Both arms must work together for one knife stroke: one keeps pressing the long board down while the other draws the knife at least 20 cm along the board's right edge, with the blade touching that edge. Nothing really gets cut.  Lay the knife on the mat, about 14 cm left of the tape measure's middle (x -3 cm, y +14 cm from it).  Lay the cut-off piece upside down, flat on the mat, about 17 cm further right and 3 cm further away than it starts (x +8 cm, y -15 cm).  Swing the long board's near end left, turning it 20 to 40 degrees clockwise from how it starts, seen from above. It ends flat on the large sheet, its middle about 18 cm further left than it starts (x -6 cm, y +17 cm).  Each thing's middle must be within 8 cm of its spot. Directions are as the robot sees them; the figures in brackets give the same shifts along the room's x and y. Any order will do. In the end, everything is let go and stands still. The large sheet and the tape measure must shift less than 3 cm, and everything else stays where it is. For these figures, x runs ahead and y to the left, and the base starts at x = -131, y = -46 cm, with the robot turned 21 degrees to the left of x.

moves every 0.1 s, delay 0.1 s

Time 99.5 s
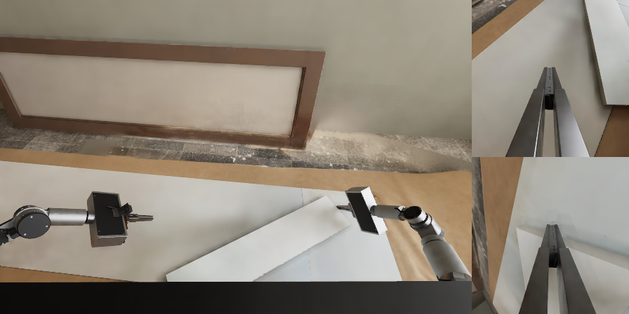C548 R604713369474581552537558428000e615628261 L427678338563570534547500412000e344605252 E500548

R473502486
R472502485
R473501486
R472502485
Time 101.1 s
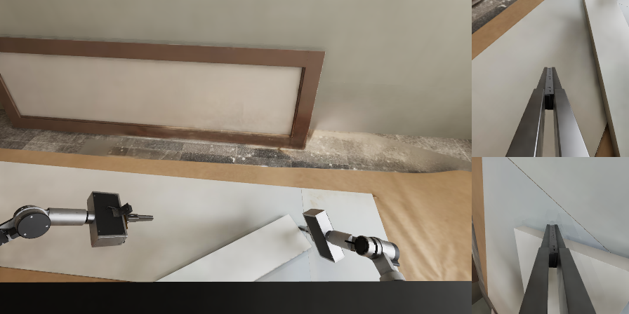C548 R560714346474581552538558428000e594636237 L427678338563570534547500412000e344605252 E500548

R484501492
R492500496
R497500499
hold
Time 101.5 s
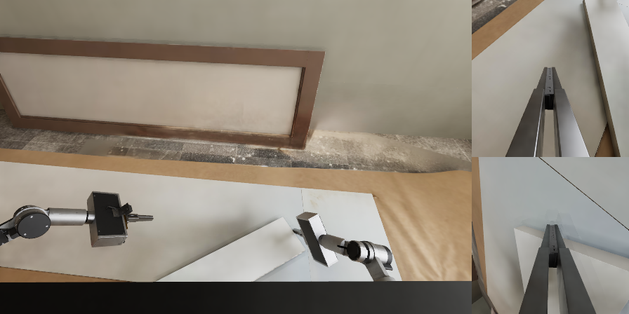C548 R555714343474581552538558428000e591636235 L427678338563570534547500412000e344605252 E500548

hold
R503494501
R506488503
R517478504499501499540
R527470504497502498540
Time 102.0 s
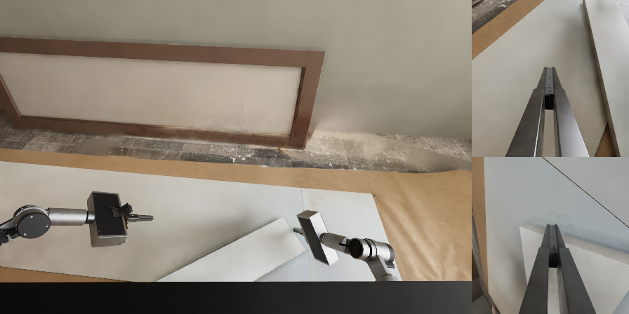C548 R556710343473582551538558428004e592636235 L427678338563570534547500412000e344605252 E500548

R542470497494504497540
R552471490490506495540
R556470490489507494540
R557471489489508494540
